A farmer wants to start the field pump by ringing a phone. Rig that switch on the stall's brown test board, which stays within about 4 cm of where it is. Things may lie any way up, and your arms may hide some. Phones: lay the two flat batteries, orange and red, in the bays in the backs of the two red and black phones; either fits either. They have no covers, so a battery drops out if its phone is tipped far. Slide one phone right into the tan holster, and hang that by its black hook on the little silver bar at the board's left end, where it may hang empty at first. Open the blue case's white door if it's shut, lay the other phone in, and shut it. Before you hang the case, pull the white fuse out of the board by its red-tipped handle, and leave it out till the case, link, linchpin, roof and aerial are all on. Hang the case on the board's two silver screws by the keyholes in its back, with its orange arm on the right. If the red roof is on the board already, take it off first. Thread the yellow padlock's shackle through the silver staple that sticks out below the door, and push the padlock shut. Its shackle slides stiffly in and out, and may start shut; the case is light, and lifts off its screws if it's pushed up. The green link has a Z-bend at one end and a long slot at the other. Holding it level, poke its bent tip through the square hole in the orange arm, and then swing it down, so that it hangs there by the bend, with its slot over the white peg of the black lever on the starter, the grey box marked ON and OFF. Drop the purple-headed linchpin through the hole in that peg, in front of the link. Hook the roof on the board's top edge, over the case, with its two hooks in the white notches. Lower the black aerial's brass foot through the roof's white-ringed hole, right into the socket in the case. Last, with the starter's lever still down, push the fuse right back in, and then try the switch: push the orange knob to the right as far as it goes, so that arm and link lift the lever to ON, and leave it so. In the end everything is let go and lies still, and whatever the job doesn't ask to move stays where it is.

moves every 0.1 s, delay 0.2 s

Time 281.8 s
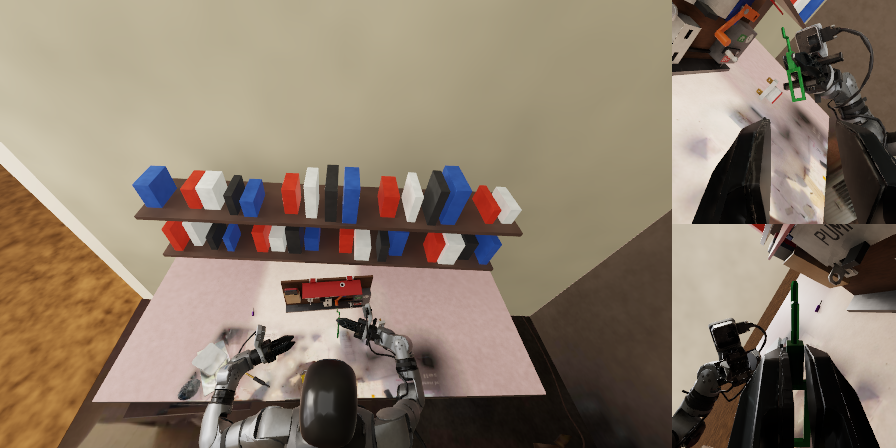C545 R510725348406504535523583551009e567727293 L473725331590494542527433431036e429722266

R516501508498503493492 L490493502507495505500
R516501509497503492492 L488493502507495506500
R517501509496503490492 L486492502508494508500
R519501510495503488492 L484492501508493508500
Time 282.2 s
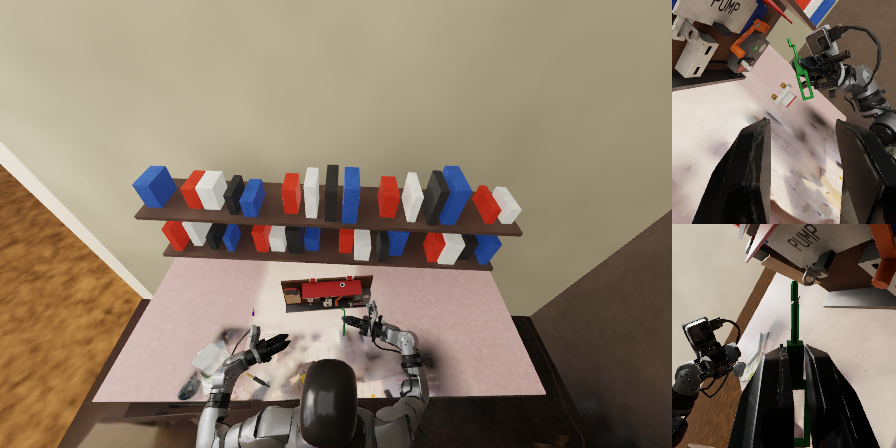C545 R515726350408515537532582548009e570723295 L469724331588496547536440429036e429720264

R516502507496503491492 L487492501508494507500
R514503507496503491492 L487492502508494507500
R513503506496503489492 L486492501508493508500
R513502507496503487492 L484492501508492509500
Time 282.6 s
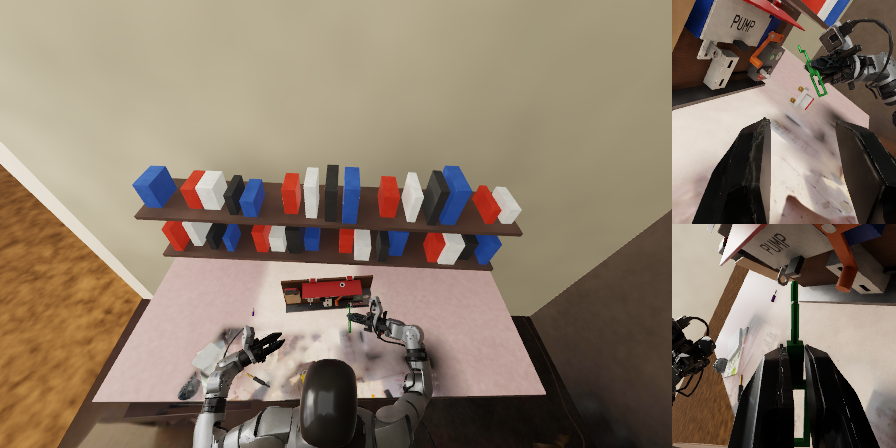C545 R519727353411527538542580543009e571719297 L464722332585499553545448427036e429719261

R511502505497502491492 L488493501507494507500
R511502505497502491492 L487493502507493507500
R512502507497503489492 L485494501507492508500
R512501508497503488492 L483493501508491509500
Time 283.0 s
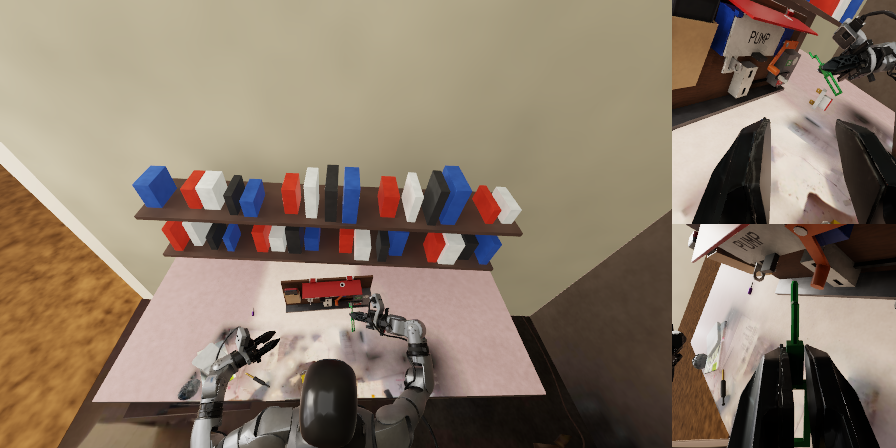C545 R522728354416539538553575539009e572715300 L460720332581502559554458427036e429718259

R510501505498503492492 L489494501506494507500
R507502507499502496492 L490495501506494506500
R505501511 L491496500505494506500
R505501515 L490495500505493506500
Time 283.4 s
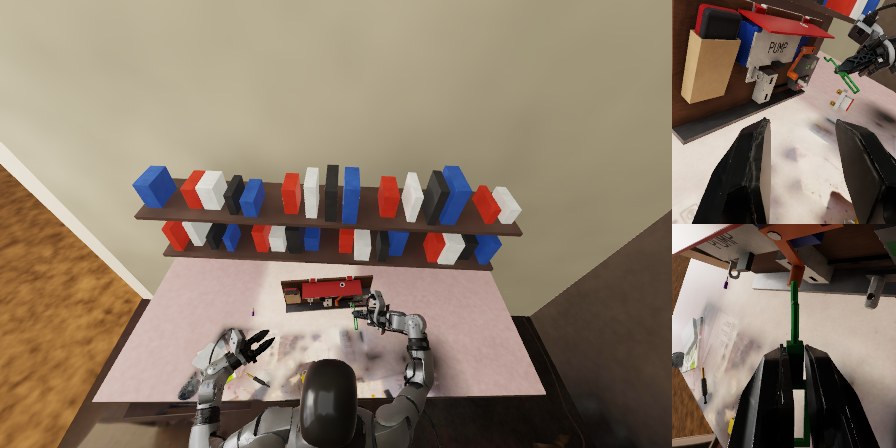C545 R524729356422550537562570536009e571712302 L455719332576504565563467429036e429718256

R504502514500502498492 L490495501505494506500
R504502513 L491495501505494506500
R504501510 L493497500504496504500
R504501506 L493497500504496504500
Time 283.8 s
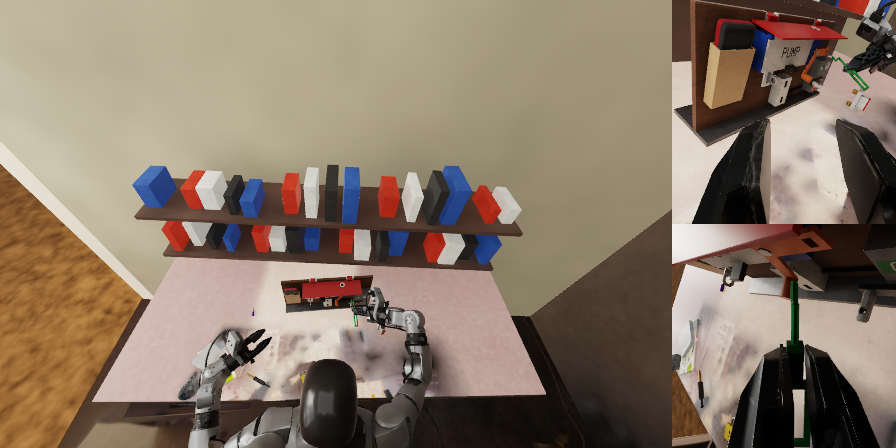C545 R524729359422551537563569536009e570710305 L453717332571505570569475432036e430718254

R504499504 L492497500504495504500
R503497503 L492497500504494505500
R504498503 L492496500504494505500
R504497503e504494499 L493496500504495505500
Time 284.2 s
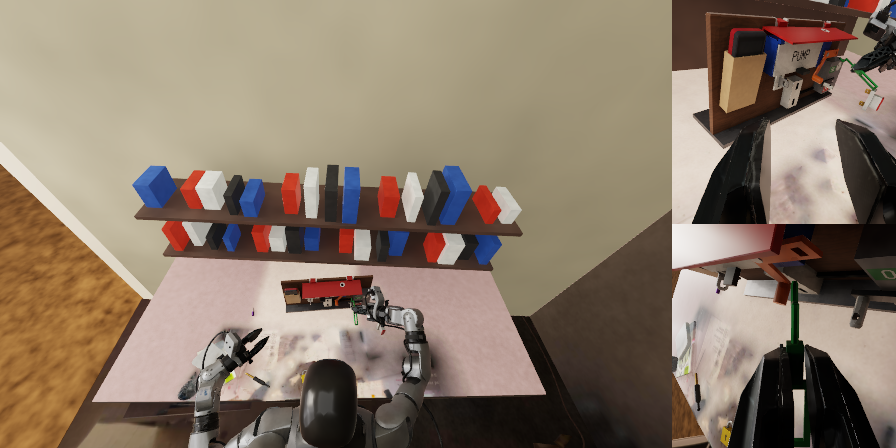C545 R524730361423552537563569535009e569709306 L450717332568505573573481434036e430718253

R503497503e504494499 L493497500503496504500
R501497501 L494498500503496504500
L494498500503496504500
L494497499503495504500
